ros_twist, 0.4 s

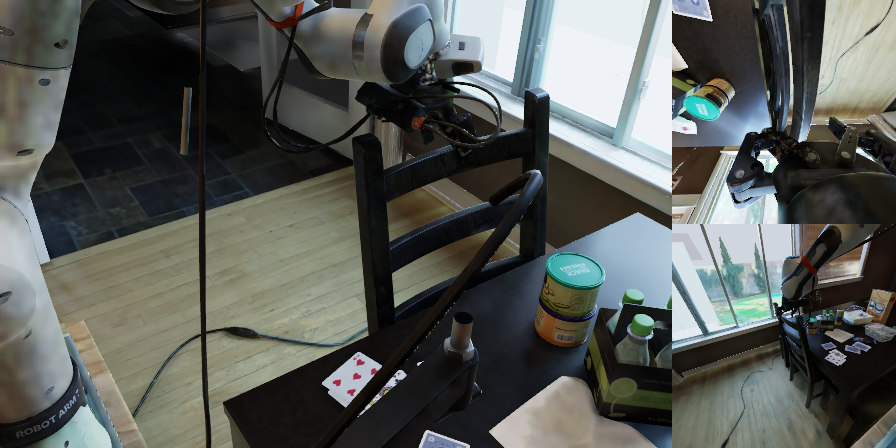R 713 97 224, 35 -1 -94, 3 100 0, 88. Camera 12 -609 738, 46 69 -56, 83 -56 0

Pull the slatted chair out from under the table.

twist: {linear: {x: 0.009, y: -0.001, z: -0.033}, angular: {x: 0.00, y: 0.00, z: 0.00}}
gripper: {position: 0.088}
